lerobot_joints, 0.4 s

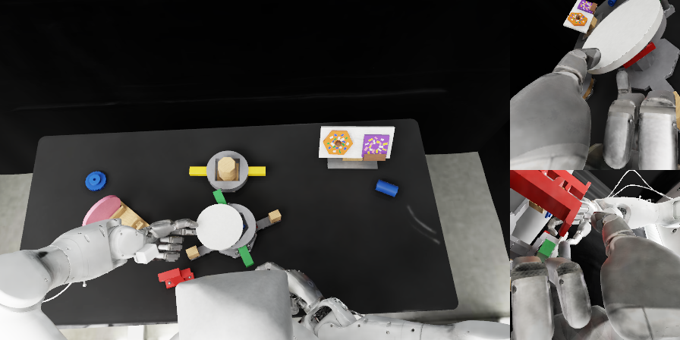R joints 35 -69 3 125 -78 -47 1, 262 -38 113, 13 93 -33, -95 21 21, 40, tips -59 -67 200, -54 -115 198, -30 -76 98, -10 -80 91, 9 -86 81. L joints 110 -39 -61 90 50 16 -16, 424 101 111, 4 -100 0, -13 -1 -99, 30, tips -47 76 193, -45 114 193, -25 80 97, -5 82 92, 13 87 82. Camera 69 -34 1240, 41 -3 -91, -10 -99 -2
{"right_j1.pos": 34.6, "right_j2.pos": -68.6, "right_j3.pos": 2.6, "right_j4.pos": 125.4, "right_j5.pos": -77.5, "right_j6.pos": -46.9, "right_j7.pos": 1.0, "right_grip.pos": 42, "right_thumb_x.pos": -58.7, "right_thumb_y.pos": -66.6, "right_thumb_z.pos": 199.6, "right_index_x.pos": -53.6, "right_index_y.pos": -115.3, "right_index_z.pos": 198.4, "right_middle_x.pos": -30.0, "right_middle_y.pos": -75.9, "right_middle_z.pos": 98.0, "right_ring_x.pos": -9.8, "right_ring_y.pos": -79.9, "right_ring_z.pos": 91.5, "right_little_x.pos": 9.1, "right_little_y.pos": -86.0, "right_little_z.pos": 81.1, "left_j1.pos": 110.3, "left_j2.pos": -38.5, "left_j3.pos": -60.6, "left_j4.pos": 89.8, "left_j5.pos": 50.0, "left_j6.pos": 16.2, "left_j7.pos": -15.5, "left_grip.pos": 30, "left_thumb_x.pos": -46.5, "left_thumb_y.pos": 76.5, "left_thumb_z.pos": 192.9, "left_index_x.pos": -45.1, "left_index_y.pos": 114.2, "left_index_z.pos": 193.2, "left_middle_x.pos": -24.8, "left_middle_y.pos": 79.9, "left_middle_z.pos": 96.5, "left_ring_x.pos": -5.0, "left_ring_y.pos": 82.0, "left_ring_z.pos": 91.7, "left_little_x.pos": 13.4, "left_little_y.pos": 87.2, "left_little_z.pos": 81.7}

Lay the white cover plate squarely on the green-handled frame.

{"right_j1.pos": 34.6, "right_j2.pos": -68.6, "right_j3.pos": 2.6, "right_j4.pos": 125.4, "right_j5.pos": -77.5, "right_j6.pos": -46.9, "right_j7.pos": 1.0, "right_grip.pos": 44, "right_thumb_x.pos": -58.6, "right_thumb_y.pos": -66.9, "right_thumb_z.pos": 199.5, "right_index_x.pos": -53.4, "right_index_y.pos": -114.8, "right_index_z.pos": 198.3, "right_middle_x.pos": -30.0, "right_middle_y.pos": -75.8, "right_middle_z.pos": 98.1, "right_ring_x.pos": -9.8, "right_ring_y.pos": -79.9, "right_ring_z.pos": 91.5, "right_little_x.pos": 9.1, "right_little_y.pos": -86.0, "right_little_z.pos": 81.1, "left_j1.pos": 110.4, "left_j2.pos": -39.7, "left_j3.pos": -61.3, "left_j4.pos": 88.8, "left_j5.pos": 49.3, "left_j6.pos": 17.7, "left_j7.pos": -16.4, "left_grip.pos": 2, "left_thumb_x.pos": -39.3, "left_thumb_y.pos": 89.8, "left_thumb_z.pos": 185.5, "left_index_x.pos": -40.3, "left_index_y.pos": 99.4, "left_index_z.pos": 186.3, "left_middle_x.pos": -24.8, "left_middle_y.pos": 79.9, "left_middle_z.pos": 96.5, "left_ring_x.pos": -5.0, "left_ring_y.pos": 82.0, "left_ring_z.pos": 91.7, "left_little_x.pos": 13.4, "left_little_y.pos": 87.2, "left_little_z.pos": 81.7}
